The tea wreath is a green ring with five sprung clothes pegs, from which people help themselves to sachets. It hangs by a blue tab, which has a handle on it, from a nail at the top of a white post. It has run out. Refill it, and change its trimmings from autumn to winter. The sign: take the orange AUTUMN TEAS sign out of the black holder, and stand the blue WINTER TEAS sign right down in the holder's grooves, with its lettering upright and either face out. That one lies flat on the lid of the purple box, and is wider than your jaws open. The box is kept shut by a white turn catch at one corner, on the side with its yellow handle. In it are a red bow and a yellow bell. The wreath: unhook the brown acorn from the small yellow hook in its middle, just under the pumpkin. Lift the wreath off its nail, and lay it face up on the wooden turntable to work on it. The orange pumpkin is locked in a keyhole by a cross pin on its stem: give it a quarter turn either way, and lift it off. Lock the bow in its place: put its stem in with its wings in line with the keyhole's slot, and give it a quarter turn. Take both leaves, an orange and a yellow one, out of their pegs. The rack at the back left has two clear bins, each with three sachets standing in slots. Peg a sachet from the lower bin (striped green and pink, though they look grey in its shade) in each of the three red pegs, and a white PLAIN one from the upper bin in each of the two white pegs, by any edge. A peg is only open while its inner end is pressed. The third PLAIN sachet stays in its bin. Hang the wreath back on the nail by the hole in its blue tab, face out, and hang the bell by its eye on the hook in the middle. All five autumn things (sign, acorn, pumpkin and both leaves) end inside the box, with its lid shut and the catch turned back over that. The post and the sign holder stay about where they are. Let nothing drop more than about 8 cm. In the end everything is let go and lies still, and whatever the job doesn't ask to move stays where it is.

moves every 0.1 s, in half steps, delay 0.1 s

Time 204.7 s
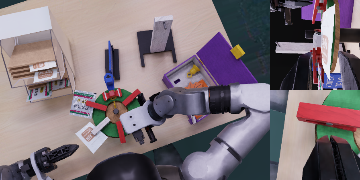C579 R500710264437573476457493590000e563657275 L465715256591503542498600497020e428684206

R485504493500508500500 L465496536481460508500
R471502485500518500500 L464496540481458508500
R461502478498524499500 L463492545482458507500
R459500484498526499500e465526526 L459492549484458508500
R458500493498526499500e460528525 L456490557484458508500
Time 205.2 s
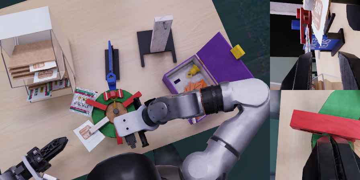C579 R495712263434573483466492594000e559659279 L456717263575517564494598481020e427680201

R457498500498526499500 L455492561485458506500
R457500510498528499500 L454490566484456505500
R457500517500528500500 L453492567484456505500
R473500515500520500500 L460490565481458505500
R489498511500510500500 L467490563479458504500
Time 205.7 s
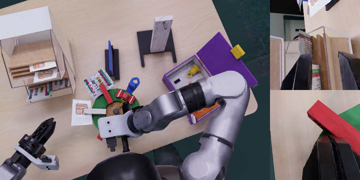C579 R486712262433574494483492598000e550664283 L446717276551530581497594467020e427678199

R504484508 L480486555475462503500
R508468509500498500500 L488484551472464504500
R508472506 L496486532480478503500
R504478505 L502488524482480501500
R501484508499500502500 L505490519479482501500
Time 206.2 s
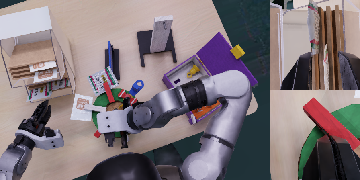C579 R486708264433574496485492599000e551661283 L443715286531545584505587452020e426677201

R502484517 L509486522479482501500
R501490511 L506496512484488501500
R497492513500504500500 L505500506486490499500
R496494515 L505500506487492500500
R497494518500506500500 L507494510487492500500
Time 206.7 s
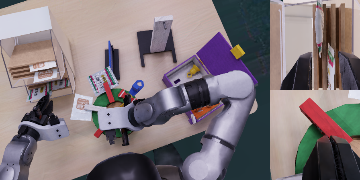C579 R487706266433574496486492599000e552660283 L444714289522555581510581442020e425677204

R496494515 L505496509487492500500
R497494518502504501500 L507498508487490500500
R498494516500504503500 L505498506489490501500
R498494516 L504498505490494503500
R497496510 L500500503493496502500
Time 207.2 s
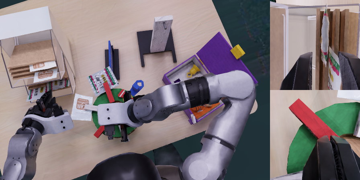C579 R486706268433574497488493599000e552659283 L446713291518562577514576436020e425679209

R497498508
R496498505
R496498505 L499496502
R498498503 L499496502
R498498503 L499494502
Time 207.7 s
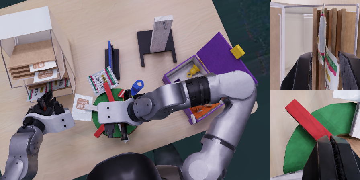C579 R486706269433574498489493599000e552659283 L446713291517564575515574434020e425679210

R498498503 L499496502
R498498503 L499496502
R498498503 L498496503
R498498503 L499496502
L499496502
L497496500
L497498500
L497498500
L499498502
L498496503
L496496502
L497498500
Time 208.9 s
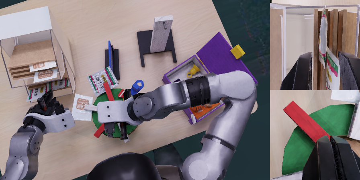C579 R486706269432574498489493599000e552659282 L446713291517564575514574434020e425679210

hold
hold
L497498500
L496498502
L496496502
L497498500
L499498502
L499498502
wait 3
L504508511
L511518521
L510528526
L504532521
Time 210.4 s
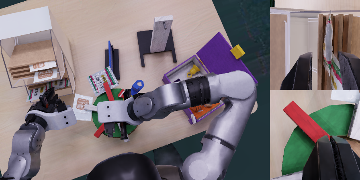C579 R486706269432574498489493599000e552659282 L447714294517562576514575436020e426681212

L499524512
L501518511499500502495
L503514512500502500495
L505512516
L501510511
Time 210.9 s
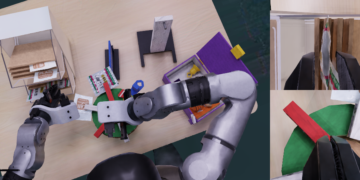C579 R486706269432574498489493599000e552659282 L448718297517563576514575435015e427684216

L503510510
L503510510
L505510514
L504508511
L504506505
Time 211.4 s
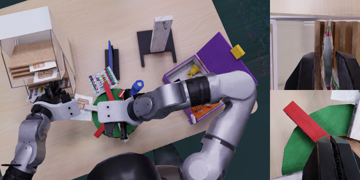C579 R486706269432574498489493599000e552659282 L448720299517563576514574435015e428686218

hold
L502500501500500500485
L502500501500500500485
L504500501500500500495
hold
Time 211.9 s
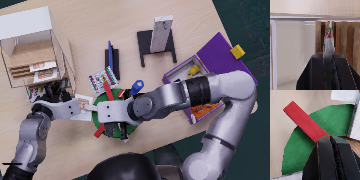C579 R486706269432574498489493599000e552659282 L448720300516563576514575435003e428686218

hold
hold
hold
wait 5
L504488485
L506474472
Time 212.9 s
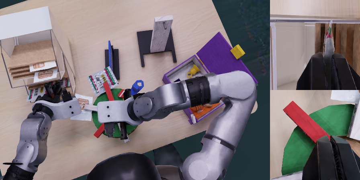C579 R486706269432574498489493599000e552659282 L449720300516563576514575435003e428686218

L506464459
L505460458
L487456455
L467450452
L466454466
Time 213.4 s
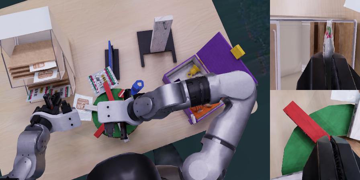C579 R486706269432574498489493599000e552659282 L448714290516565574514573433003e426681211

L475452470513504500498
L476454466518506499498
L485468463530514500498
L506466476546520500498
L516474482552524502498
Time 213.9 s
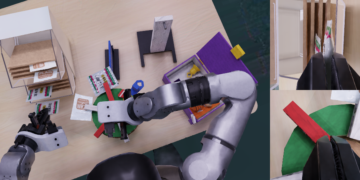C579 R486706269432574498489493599000e552659282 L444710280521559578513577438003e426671197

L516484477549524505498
R498506496 L518494471546524503498
R498512493 L520502465542524502498e526532470
R497516490 L523508460537526501498
R499520489 L526510457533530500498
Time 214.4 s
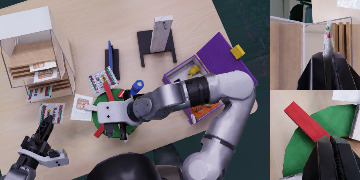C579 R486707269432573498490493599000e552660283 L448707276534529589504595468003e432677188

R500514490 L529516452527532498498
R500506493 L533518447524534496498
R501510496 L534518446519536495498
R502520494 L536518444514540495498
R505526494 L538518441509542495498
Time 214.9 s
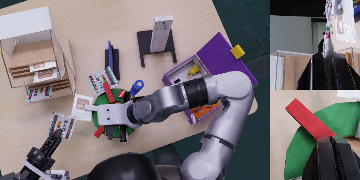C579 R485709268432573498490493599000e552662283 L456707267556510582498599489003e434682188

R505528494 L539518439506544495498
R506524492 L527514458501528496498
R506516492 L524514463501526496498
R509514492498498493500 L522508464501524496498
R510514490498498493500 L524510463502526497498
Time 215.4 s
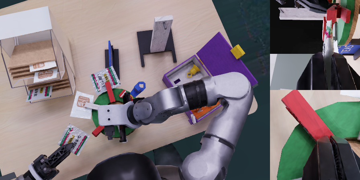C579 R485711268430571500491491599000e552664283 L463709258576505565497600497003e433683191

R510514490498498493500 L515508471498516496498
R510514490498498493500 L512512481498510496498
R509514489498498493500 L510514487498506496498
R510514490498498493500 L509516492498506496498
R510514490498498493500 L506514492498504496498
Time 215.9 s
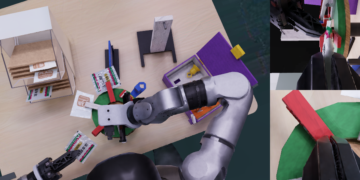C579 R484711268430571501491491599000e552664283 L467712254583503555496600499003e432685193

R511514489498498493500 L506514492
R511514489498498493500 L507514490498502496498
R511514489496496492500 L508512493
R511514489496496492500 L505510494498502496498
R511514489496498492500e500512500 L502506494
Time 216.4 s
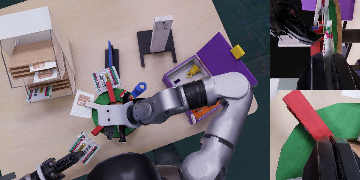C579 R484711269430571501492490599000e552664283 L469714253585503553496600500003e433686194

R510512490498498493500e501512498 L501502496
R510512490496498495500 L501500496
R510512490498496493500
R510512490498496493500
R511514489498496493500
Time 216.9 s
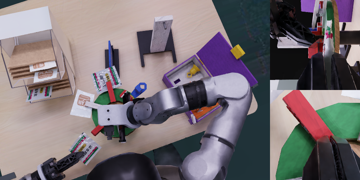C579 R484711269430571501492490599000e552665283 L469715253585503552496600500003e433687194

R511512489498496493500
R511512489498496493500
R511514489496496492500
R511512489498496493500
R511512489498496493500
R511512489498496493500
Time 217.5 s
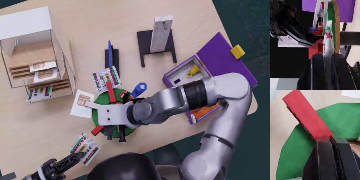C579 R484711269430571501492491599000e552665283 L469715252585502553498600499003e433687194

R511512489498496493500 L496498505
R511512489498496493500 L493498510
R511512489498496493500 L493498510
R511512489498496493500 L500500510
R511512489498496493500 L505498509
R511512489498496493500 L507500510
R511512489498496493500 L510500513
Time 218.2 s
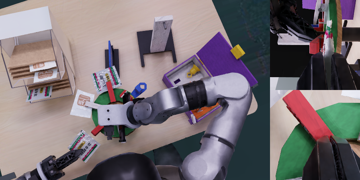C579 R484711269430571501492491599000e552665283 L469715255585502553498600499003e433687195

R511512489498496493500 L512498514
R511512489498496493500 L513498513
R511512489498496493500 L513498513
R511512489498496493500 L513498513
R510512490498496493500 L513498513
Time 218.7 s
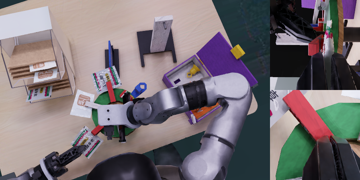C579 R484711269430571501492491599000e552665283 L471715257585502553498600498003e433689196

R511512489498496493500 L513498513
R511512489498496493500 L513498513
R511512489498496493500 L513498513
R510512490498496493500 L510498507
R510512490498496493500 L506496505
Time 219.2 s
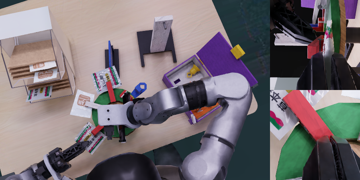C579 R484711269430571501492491599000e552665283 L473715260585503553498600498003e434691198

R511512489498496493500 L503496502
R511512489498496493500 L503496502
R511512489498496493500 L504498501
R510512490498496493500 L504498501
R511512489498496493500 L504498501
R511512489498496493500
R511512489498496493500
R510512490498496493500
R511512489498496493500
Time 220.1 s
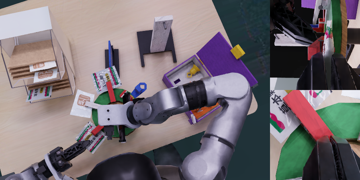C579 R484711269430571501492491599000e552665283 L473715260585502553498600498003e434691198

R511512489498496493500
R511512489498496493500
R511512489498496493500
R511512489498496493500 L500504500
R511512489498496493500 L502506501
R506490495498496493500 L499506502
R504468501498496493500 L497504500
R521468496498486493500 L497504500
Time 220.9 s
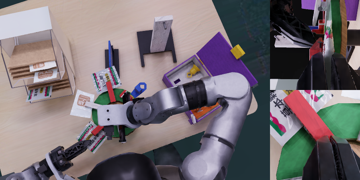C579 R485710268431572500491491599000e553664282 L474715260585502552498600499003e434691199

R536476492497478498500
R551488483500466500500 L497500500500500500518
R556496477502456501500 L499500502500500500518
R555502474502454501500 L481500478500500500513
R554504476502456501500 L461500455
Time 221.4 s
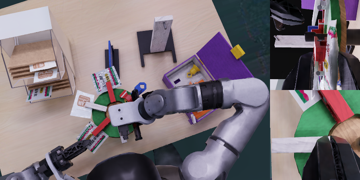C579 R494706267434574485472494596000e560659279 L474715260585501552499600499019e434691198

R535522481502470501500 L447496454498496503500
R518542486502484501500 L443488469496492505500
R503534490500492500500 L448474508488482506500
R502518497 L451466541482472507500
R501504498 L465464546486476502500
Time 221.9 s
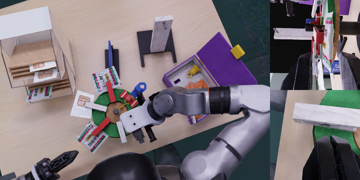C579 R500711265436573475457493590000e564661275 L464714254582507557496600493019e431684194

R487502490500506500500 L465462549484474501500
R475502483500516500500 L463462555480472503500
R477502480498514499500 L467464550485474503500
R479500484497514498500 L473460555484476501500
R474500488498516499500 L475458562482476501500
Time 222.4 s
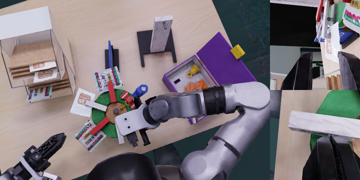C579 R496712264434573481464492593000e561663277 L457707265570518569496598479019e428677195

R473500489498514499500 L478460559480478500500
R475500493500516497500 L482458562478478499500
R474500498500516497500e471522515 L484456566477478497500
R473500499498516499500e469524514 L486454567478478499500
R471500505498518499500 L484456566474476498500
